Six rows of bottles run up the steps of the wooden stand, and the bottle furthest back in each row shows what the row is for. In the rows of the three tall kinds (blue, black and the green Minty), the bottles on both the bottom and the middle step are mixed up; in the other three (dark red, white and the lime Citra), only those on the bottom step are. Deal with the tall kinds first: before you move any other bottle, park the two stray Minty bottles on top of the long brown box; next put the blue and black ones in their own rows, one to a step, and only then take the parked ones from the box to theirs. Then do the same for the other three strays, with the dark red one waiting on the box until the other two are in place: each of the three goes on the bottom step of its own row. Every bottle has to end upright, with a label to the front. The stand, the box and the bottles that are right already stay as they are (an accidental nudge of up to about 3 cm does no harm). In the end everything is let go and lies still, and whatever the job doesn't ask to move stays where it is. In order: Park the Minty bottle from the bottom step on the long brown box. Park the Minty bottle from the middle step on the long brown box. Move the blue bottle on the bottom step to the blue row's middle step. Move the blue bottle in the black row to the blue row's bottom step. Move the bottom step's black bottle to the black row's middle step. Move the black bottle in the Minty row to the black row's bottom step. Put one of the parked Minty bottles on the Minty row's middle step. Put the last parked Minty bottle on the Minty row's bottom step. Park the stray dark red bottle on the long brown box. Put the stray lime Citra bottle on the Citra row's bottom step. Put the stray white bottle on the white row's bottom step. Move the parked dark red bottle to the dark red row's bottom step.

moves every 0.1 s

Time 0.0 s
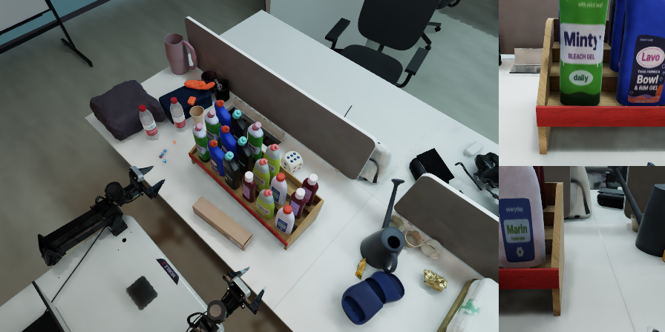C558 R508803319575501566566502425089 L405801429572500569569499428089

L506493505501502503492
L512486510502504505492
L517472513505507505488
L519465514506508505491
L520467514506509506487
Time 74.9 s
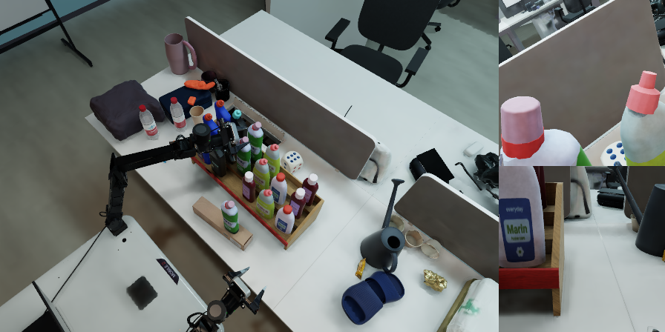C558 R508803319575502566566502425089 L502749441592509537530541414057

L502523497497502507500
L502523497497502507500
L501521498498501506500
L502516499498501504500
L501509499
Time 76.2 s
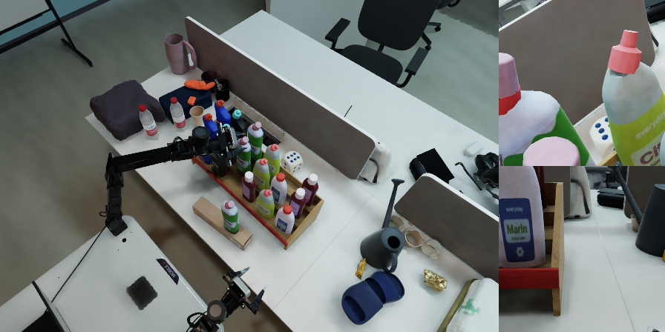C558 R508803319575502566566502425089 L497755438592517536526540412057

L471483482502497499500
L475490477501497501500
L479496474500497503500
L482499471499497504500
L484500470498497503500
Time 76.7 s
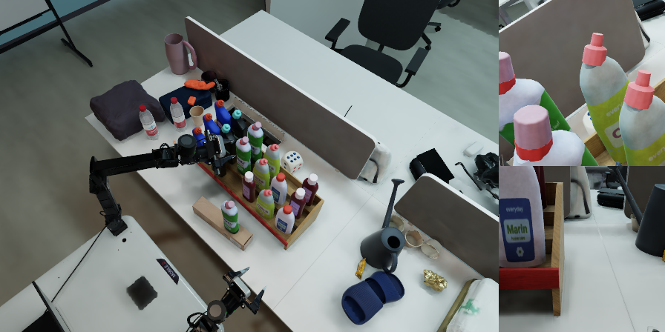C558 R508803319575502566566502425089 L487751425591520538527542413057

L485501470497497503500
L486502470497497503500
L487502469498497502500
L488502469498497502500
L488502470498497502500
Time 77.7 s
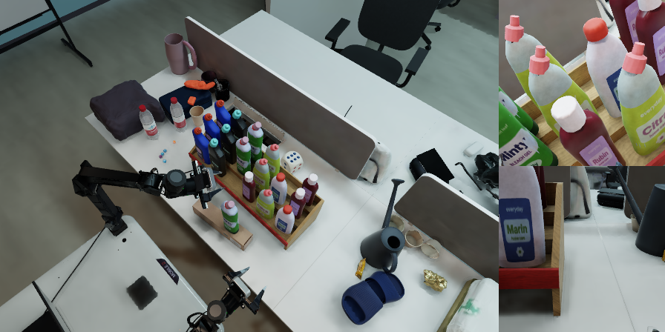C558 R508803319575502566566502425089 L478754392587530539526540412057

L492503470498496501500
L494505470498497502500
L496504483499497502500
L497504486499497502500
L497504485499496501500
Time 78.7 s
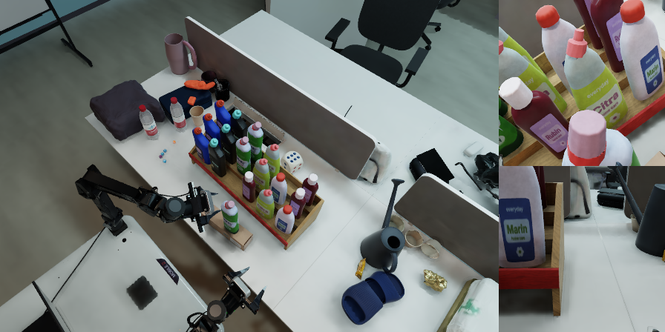C558 R508803319575502566566502425089 L476758373584535541527539412057

L499502494500498501500
L498500495
L498501496
L499502495500497501500
L499501497
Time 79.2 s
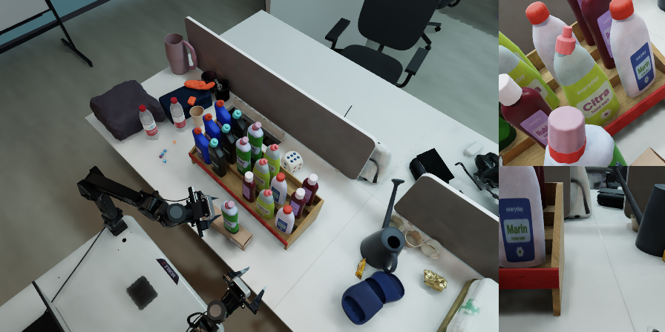C558 R508803319575502566566502425089 L476759370583537541527539412057

L498501500
L498499502
L499498503
L499499502
L499499502
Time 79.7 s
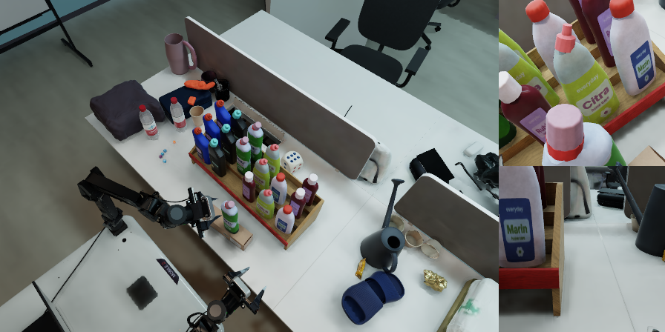C558 R508803319575502566566502425089 L476759370583537542528539412057

L499500502
hold
hold
hold
L507505505
L515510509501498500500
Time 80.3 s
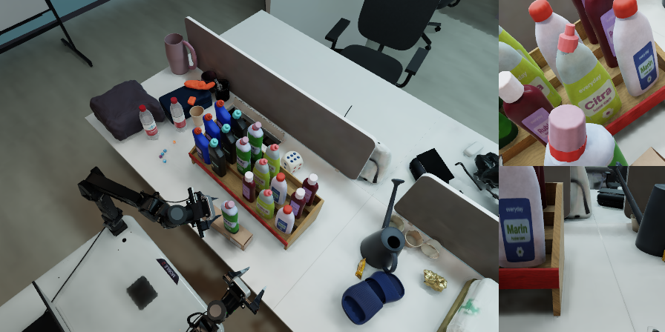C558 R508803319575502566566502425089 L477759371582536544529539413057

L522515512
L524517512500498500500
L523513511
L521511509
L513503504
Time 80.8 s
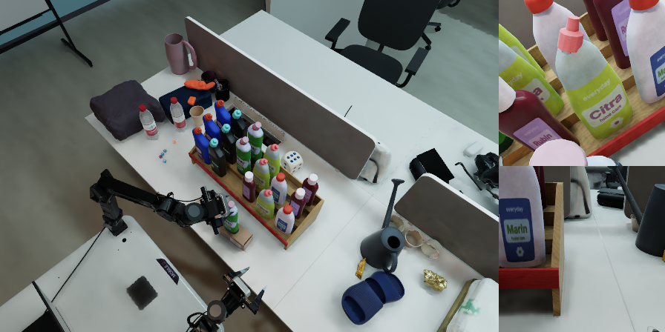C558 R508803319575502566566502425089 L486767377580537547532540414057

L509500502500502499487
L508500502500502499487
L506501500500502499472
L504499500500501500478
L502499499500501500472
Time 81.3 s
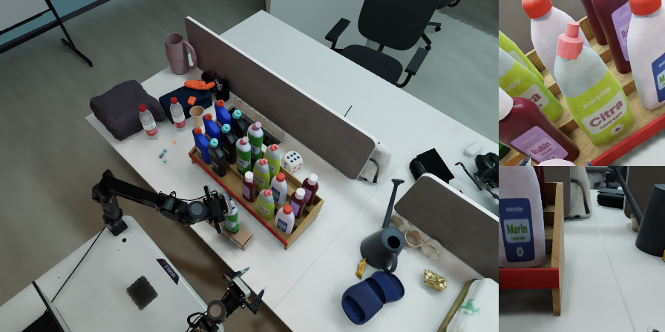C558 R508803319575502566566502425089 L488767377581537547532539414029

L501499500500501500479
L501492500500501499472
L500486500500501499472
L500481502500501499472
L499475506
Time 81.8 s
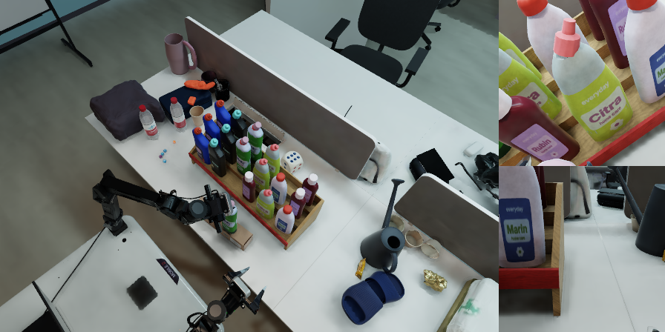C558 R508803319575502566566502425089 L488767377580540545529541413029

L500476505500499496490
L501480504499499494490
L501485504500499495490
L501486503500499495490
L501485503500499495490
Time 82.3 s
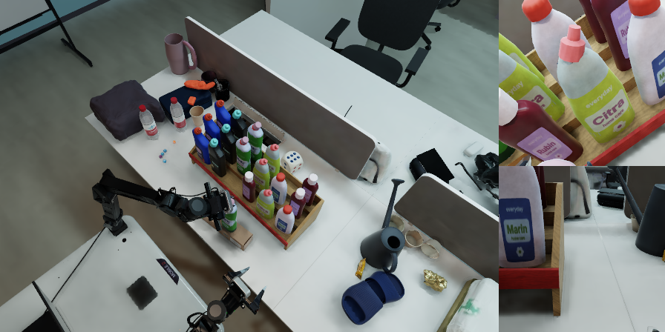C558 R508803319575502566566502425089 L488765378580540545528541413029

L501485503500498495490
L501486502499498495490
L500488503500498495490
L500492502500499497490
L499496501
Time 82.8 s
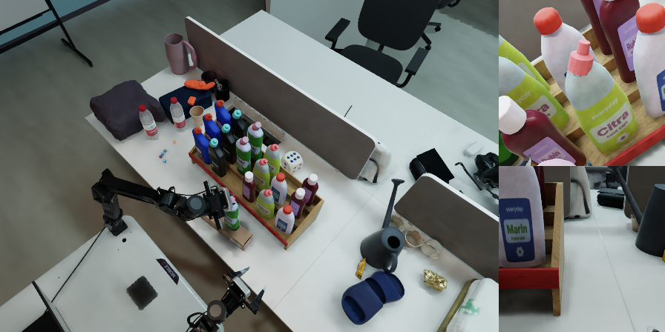C558 R508803319575502566566502425089 L489762379581536546531539414029

hold
hold
L499492508500501500490
L498486516500502500490
L498484526499504500490
L498485532500504500490
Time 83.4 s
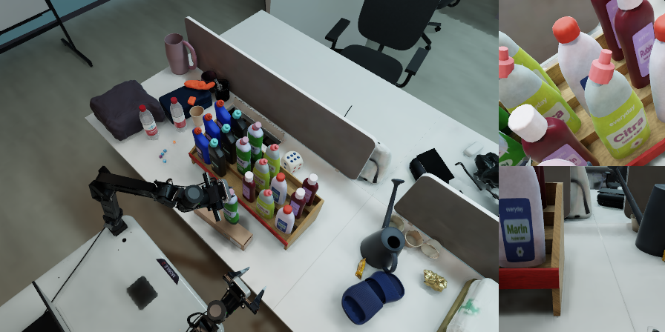C558 R508803319575502566566502425089 L488757386582536545530539413029

L499491532500505501490
L499495531500506501490
L500497530500507501490
L501498529500507501490
L503498529499507501490
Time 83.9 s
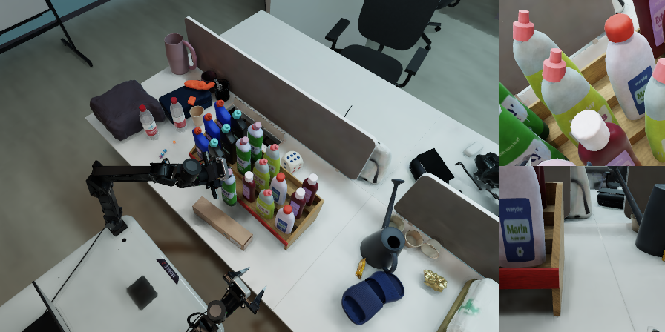C558 R508803319575502566566502425089 L487754404583537541526540412029

L504498529499507500490
L505498530500507500490
L506498529500508499490
L509502528500508498490
L512507525499508497490
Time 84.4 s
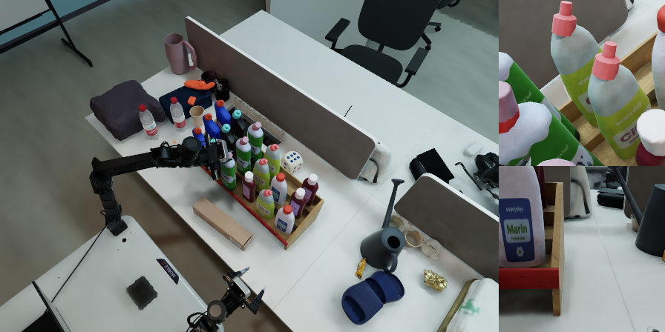C558 R508803319575502566566502425089 L487754422585537537521540411029

L511506513499507497490
L510511505499506498490
L509515502499506499490
L509516502498506498490
L508512502498505498490
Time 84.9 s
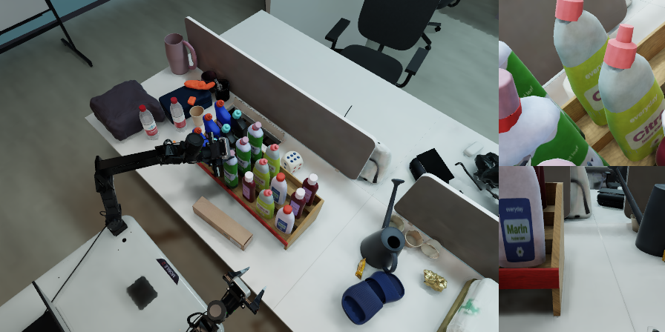C558 R508803319575502566566502425089 L488760427586538534518540410029

L507508500499504498490
L507506497499504498490
L506508495499504498490
L506508495499504498490
L505506495499504498490
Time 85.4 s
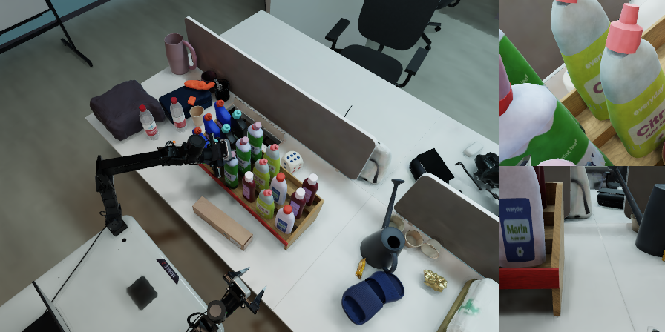C558 R508803319575502566566502425089 L489764428586538535519540410029

L504501497499503498530
L503501498500501499530
L502503497499502500524
L501515496498502504506
L502519495497503505500
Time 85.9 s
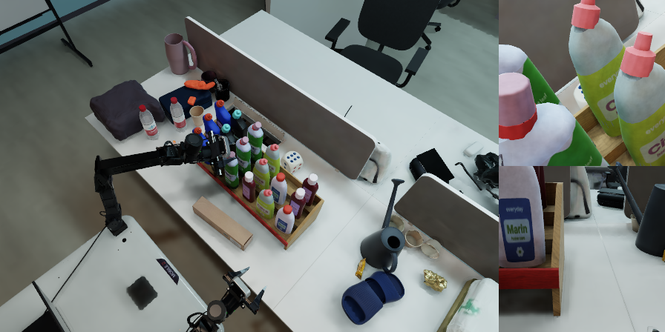C558 R508803319575502566566502425089 L489759429587531537523541412057

L502519495497504505500
L502520495497504505500
L502520494497504505500
L502517495497503505500
L501513497498502504500
L501508498499501502500
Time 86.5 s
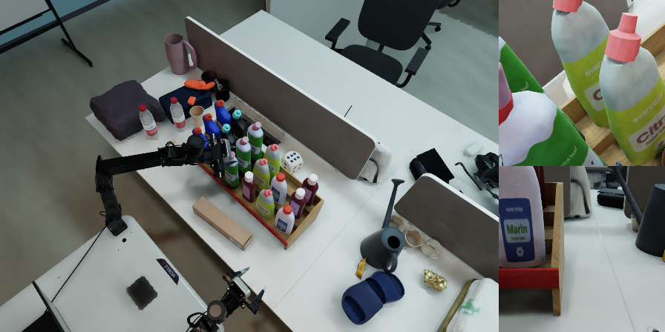C558 R508803319575502566566502425089 L489763428587536534519540410057

L500502499
hold
hold
hold
hold
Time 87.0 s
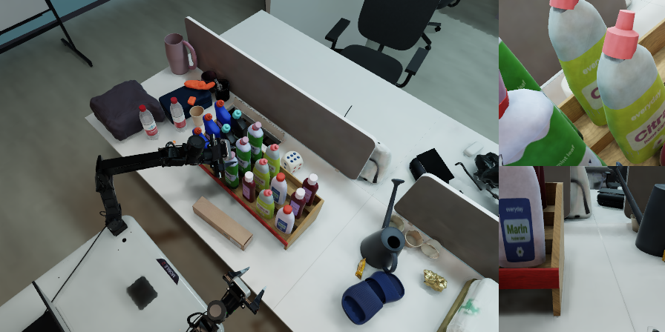C558 R508803319575502566566502425089 L489764428587536534518540410057

hold
hold
R498496512499499501492 L490494495
R497491523498497502492 L480487491
R497481528499497501488 L471484492499497499500
R498476530500498500491 L467488493497494499500
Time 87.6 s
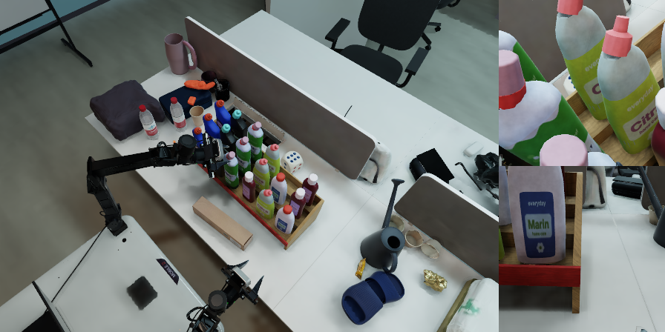C558 R506802328571509570570500428076 L482759425587534534520539410057

R497478531500498501487 L464498497496491498500
R497479531500498501491 L463502500496490495500
R497479531500498502489 L464503503496490493500
R497481531500498502493 L465501504496491491500
R497482531499497502500 L465502505496491491500
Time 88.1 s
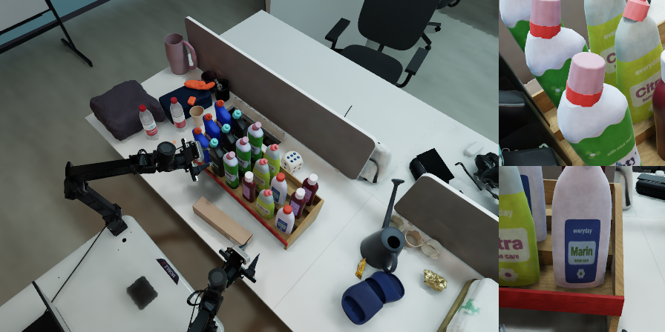C558 R504794344567514573574500433059 L464761424585530543534532411057

R496482531499497502500 L466504506497491492500
R496483531498497503500 L466505508497491493500
R496484531498497503500 L465507508496491493500
R495485531497497503500 L465507508496491493500
R495486531497497503500 L466507508496491493500
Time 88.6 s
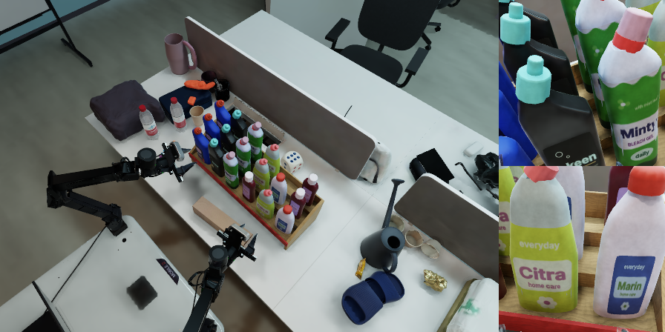C558 R502787360561520577578500438059 L446764426582523552548523415057

R495486530497497503500 L466508508497491494500
R495486530497497504500 L465509507497491494500
R495485531497496504500 L465509508496491494500
R495486531497496503500 L465509508496491494500
R494487531497496503500 L465510507496491495500
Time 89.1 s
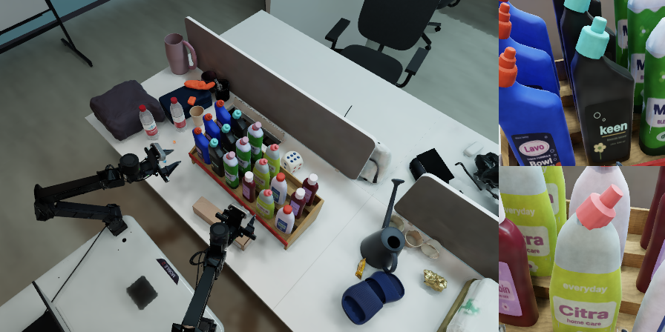C558 R500781375556527579582501442059 L429768429577517562560513421057

R493486531497496503500 L465511507496492495500
R493485531497495504500 L465513507496492495500
R493486530497495504500 L467513506495492496500
R495492518498497502500 L481510503496495498500
R495493516498498502500 L483509503497496498500
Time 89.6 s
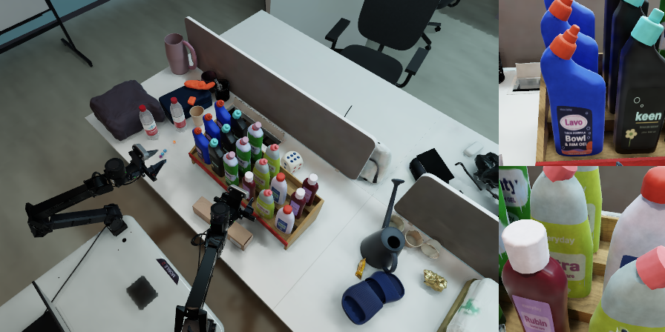C558 R498775388549533580585502447059 L414771432570513570570504429057

R496491518498498502500 L481511504497496499500
R496489518498497502500 L481510503496496499500
R497494510498498502500 L489507502497498499500
R497495508 L496507501
R497494509499498501500 L500505500
